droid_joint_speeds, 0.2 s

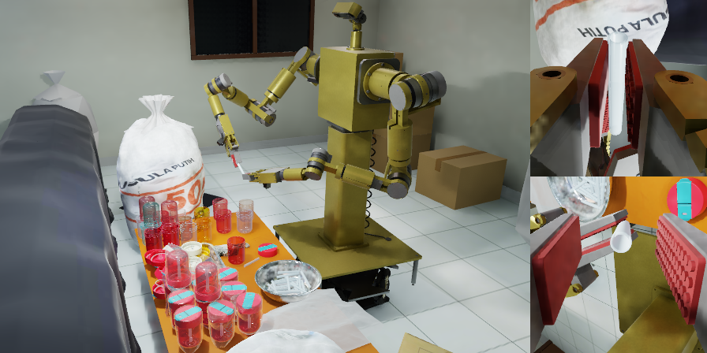R joints -51 88 -123 86 60 -97 -131, 463 -105 385, -15 62 -77, -5 -78 -62, 38. L joints -77 -100 132 -107 -27 38 -137, 437 -56 335, 45 -85 -26, 88 47 -1, 9. Camera 989 1675 997, -32 -88 -34, -94 34 0

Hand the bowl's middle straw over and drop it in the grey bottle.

[0.00, 0.00, 0.00, 0.00, 0.00, 0.00, 0.00, 0.52, 0.00, 0.00, 0.00, 0.00, 0.00, 0.00, 0.00, 0.91]
